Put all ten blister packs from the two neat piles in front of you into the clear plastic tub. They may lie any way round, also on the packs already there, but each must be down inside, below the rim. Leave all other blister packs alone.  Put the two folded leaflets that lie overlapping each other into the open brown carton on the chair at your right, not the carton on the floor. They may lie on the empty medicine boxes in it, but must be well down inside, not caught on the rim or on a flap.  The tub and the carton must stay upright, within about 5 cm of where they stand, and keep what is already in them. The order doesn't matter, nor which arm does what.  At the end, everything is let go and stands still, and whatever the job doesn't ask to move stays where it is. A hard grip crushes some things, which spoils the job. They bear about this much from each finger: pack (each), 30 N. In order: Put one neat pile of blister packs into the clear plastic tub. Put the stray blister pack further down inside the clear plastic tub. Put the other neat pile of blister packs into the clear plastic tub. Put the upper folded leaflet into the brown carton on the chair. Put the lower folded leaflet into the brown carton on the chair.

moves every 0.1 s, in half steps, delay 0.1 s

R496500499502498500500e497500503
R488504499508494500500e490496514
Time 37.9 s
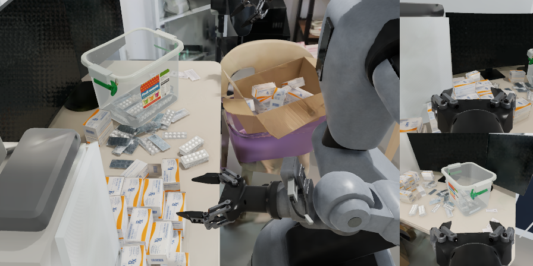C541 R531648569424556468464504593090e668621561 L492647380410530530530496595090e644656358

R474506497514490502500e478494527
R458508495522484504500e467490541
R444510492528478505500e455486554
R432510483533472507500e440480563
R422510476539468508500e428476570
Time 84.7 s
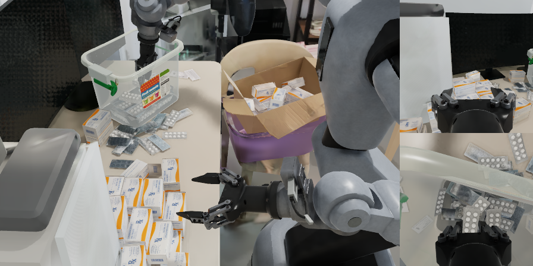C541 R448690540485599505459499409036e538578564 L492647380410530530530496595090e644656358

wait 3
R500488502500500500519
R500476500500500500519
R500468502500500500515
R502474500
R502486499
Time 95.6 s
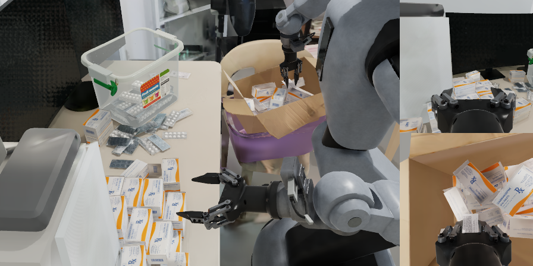C541 R597737608519598498406518472037e638595588 L492647380410530530530496595090e644656358

R503500503
hold
R501488502500500498518
R502476500500500498518
R495470495498500501514e538510481
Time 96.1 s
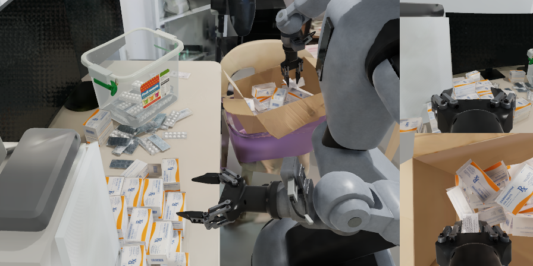C541 R598736609521598499406520472045e639595587 L492647380410530530530496595090e644656358

R493474494e538514481
R488488497
R486496497
R491498496
R491500496
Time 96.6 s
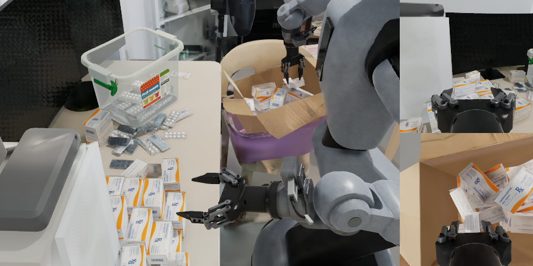C541 R599732609520598498406519472054e644596585 L492647380410530530530496595090e644656358

R493500496
R493500496
R495500497
R497500497
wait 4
R463486499501496504500e495504503
R377446495499486512500e483516510
R278388488498472524500e467528516
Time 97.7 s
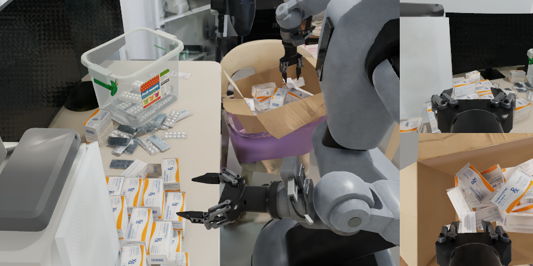C541 R593730608519598498406517470054e644597585 L492647380410530530530496595090e644656358

R223332484503460536500e455532521
R327384490504474526500e472518511
R354374489509476523500e472516511
R364352490511472521500e470516513
R365362486510472525500e468512512
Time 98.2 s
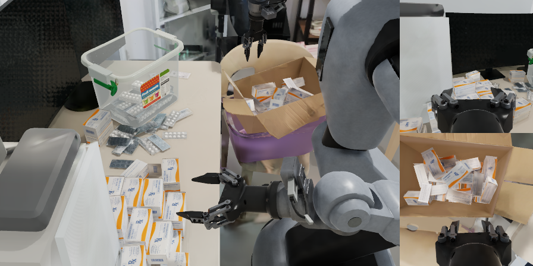C541 R541692604495600504417499444054e636602588 L492647380410530530530496595090e644656358

R449440497506490510500e488506505
R492488500
hold
hold
hold
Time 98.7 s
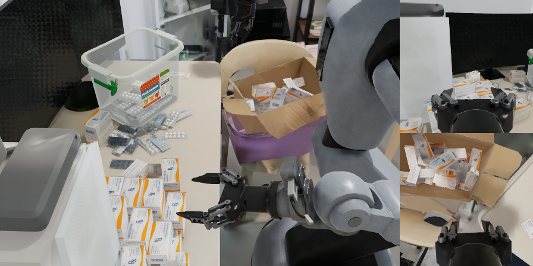C541 R534685603491599506420496440054e632604590 L492647380410530530530496595090e644656358

R493504496500498500500e493500502
R468516479498492501500e473496509
R434530460493484502500e441490520
R409540445493480504500e413484525
R395546436493474502500e391474523
R391548433496470501500e371462518
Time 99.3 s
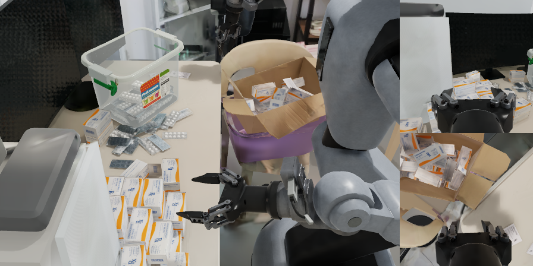C541 R516692591487599499431490429054e615599593 L492647380410530530530496595090e644656358

R394546440501468502500e362450508
R401542450504468501500e361440495
R406528474510468501500e359422480
R412512498516470502500e368418466
R430500517518472501500e389420457
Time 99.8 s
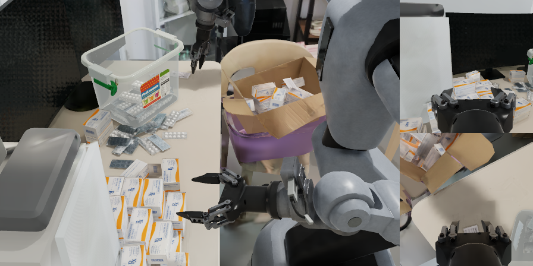C541 R492699578485599498452491413054e585587593 L492647380410530530530496595090e644656358

R439486530518476501500e407424453
R445476535518482503500e427436454
R459476537516486502500e450450462
R477484527510492501500e471470476
R490494516e488488491
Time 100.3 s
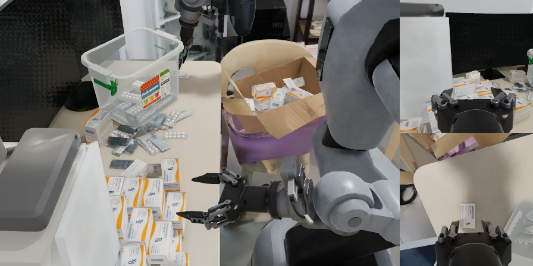C541 R479696582483598508469502405054e566571583 L492647380410530530530496595090e644656358

R498500508
hold
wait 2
R504512501497500495495
R506524500494500490495
R506530500495500488500
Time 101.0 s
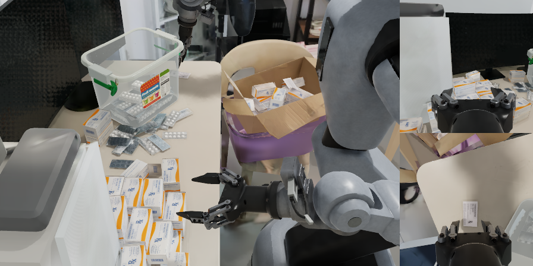C541 R479698583487599507470502405050e562570580 L492647380410530530530496595090e644656358

R500528500498500493500e458494473
R498528501e460490471
R500524508
R502522507
R498520501
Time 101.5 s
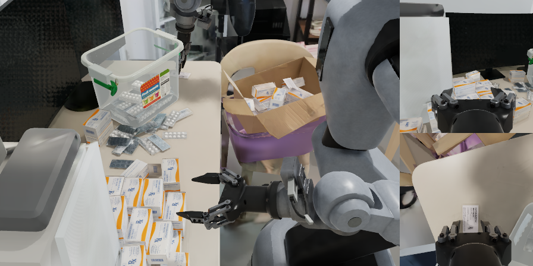C541 R479703583490599506470502405049e555570576 L492647380410530530530496595090e644656358

R496514499e478494482
R496510499e477488478
R499506504
R499506504
R500506500500502500494
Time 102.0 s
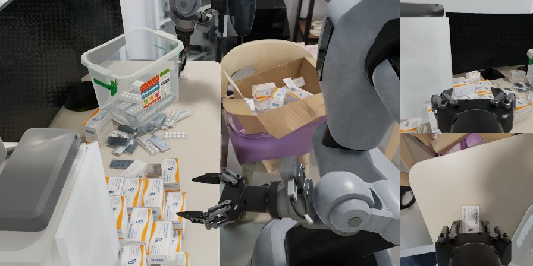C541 R478706583490599506470503405049e551569573 L492647380410530530530496595090e644656358

R500504500500502500494e486490484
R500502500500500500488e482488481
R502502499500500500488
R502502499500500500491
R501502494498500500495
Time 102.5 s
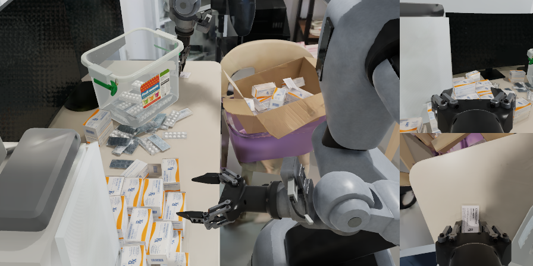C541 R478706584489599507469503405039e549568571 L492647380410530530530496595090e644656358

R503490497498500500495e491482485
R505480497500500500495e494472482
R503470503502500500506
R501466502
R501470502
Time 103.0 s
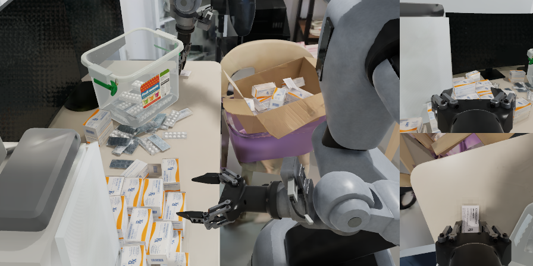C541 R479702582489599505469502405039e549564569 L492647380410530530530496595090e644656358

R501482502e497480487
R503494503e493488486
R501496504
R499496504
R497496503
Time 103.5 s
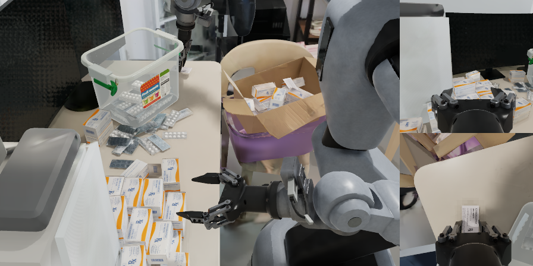C541 R479700583490599506469502405039e550561568 L492647380410530530530496595090e644656358

R498498501
R498498501
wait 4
R515496506500500498500e506492500
R561488518502502492500e524474504
R624478526500506484500e547452508
R684474525498512475500e571438512
R721474509493516471500e590434513
R739476479487518470500e602438514
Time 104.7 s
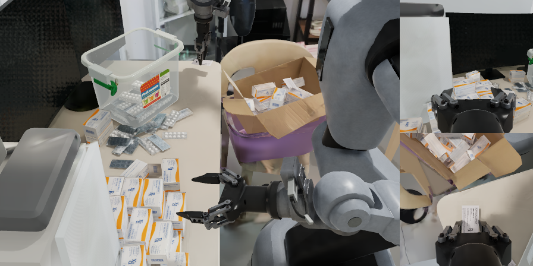C541 R505695588502600506464506407039e560552569 L492647380410530530530496595090e644656358

R732482448482520473500e604448512
R705486427479518476500e596462510
R660490424480514482500e577476507
R596494442486508490500e548486504
R540498471493502494500e520496503
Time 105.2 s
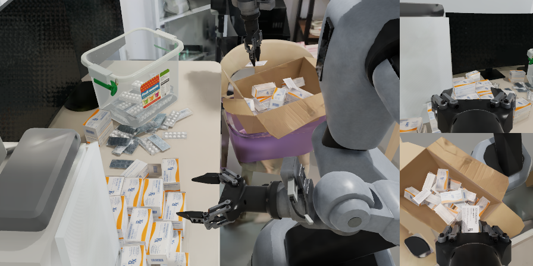C541 R554691575521597489451501413039e581541571 L492647380410530530530496595090e644656358

R511500490
hold
hold
hold
R506512516501502502500e508508510
R524542558509506504500e521530530
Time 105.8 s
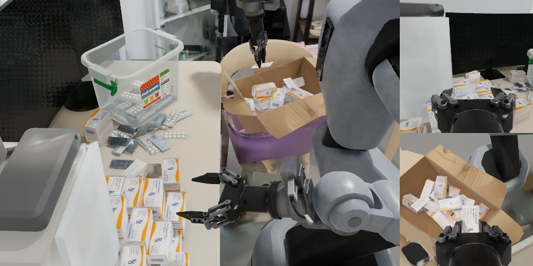C541 R556692574522597489451501413039e584542573 L492647380410530530530496595090e644656358

R554582611518510509500e537558555
R589618636523510508500e550584569
R623640631522508504500e556606572
R642646607520504501500e555614566
R642636574517498498500e549610550
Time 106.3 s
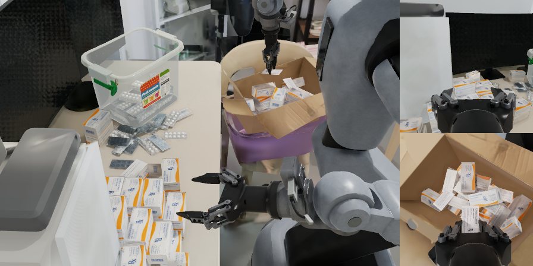C541 R575717601516599504447512416039e594559585 L492647380410530530530496595090e644656358

R622612540511496497500e539592535
R576570518506496500500e524560519
R530528510e511524507
R504504507
R501500504
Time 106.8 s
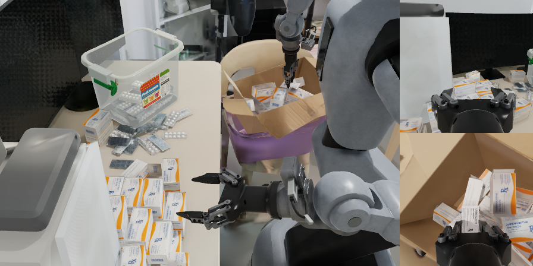C541 R595737609516598512449518416039e601576593 L492647380410530530530496595090e644656358

hold
hold
hold
R501488502500500500516
R501476502500500500516
R500468500500500500512
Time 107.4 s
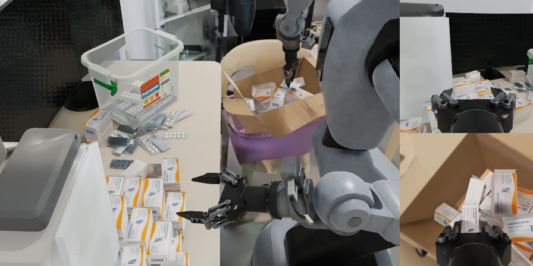C541 R595734610516598512449519416051e601574592 L492647380410530530530496595090e644656358

R497474495
R498486493
R500496494
R499500496
hold
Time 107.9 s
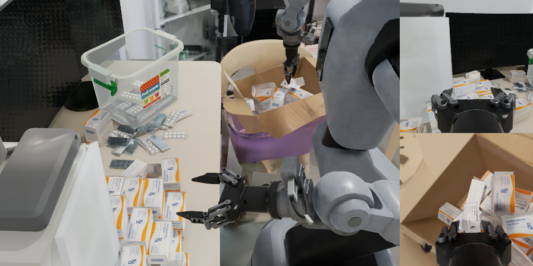C541 R595731609516598512449519416053e600569591 L492647380410530530530496595090e644656358

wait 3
R491480496501498496500e500484494
R476430490505494489500e501446480
R461374484510488484500e507404458
R463342476513482481500e519384443
R481348470513480481500e528396439
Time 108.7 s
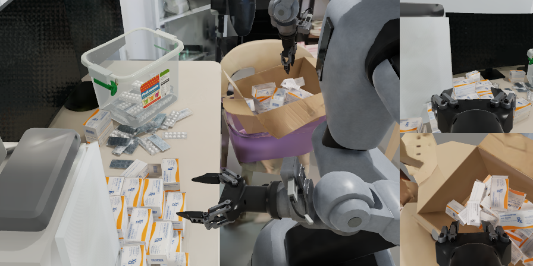C541 R591709608527594520458530414053e601557585 L492647380410530530530496595090e644656358

R494396474508484486500e524432455
R498458483501494494500e511472480
R500492494
hold
hold
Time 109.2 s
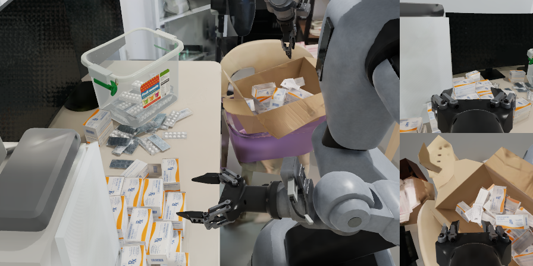C541 R590696604531592525466535413053e604546578 L492647380410530530530496595090e644656358

hold
hold
hold
hold
hold
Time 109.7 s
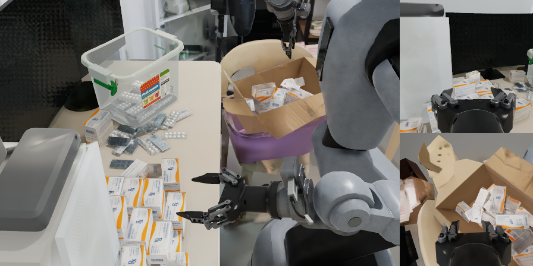C541 R590696604531592525466535413053e604546578 L492647380410530530530496595090e644656358

hold
hold
hold
hold
hold
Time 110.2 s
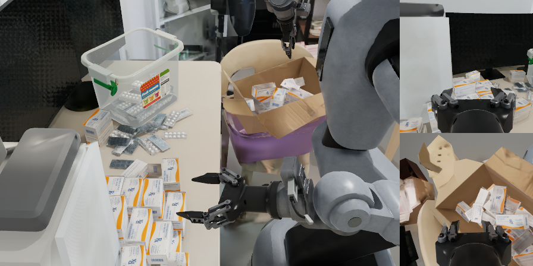C541 R590696604531592525466535413053e604546578 L492647380410530530530496595090e644656358

done
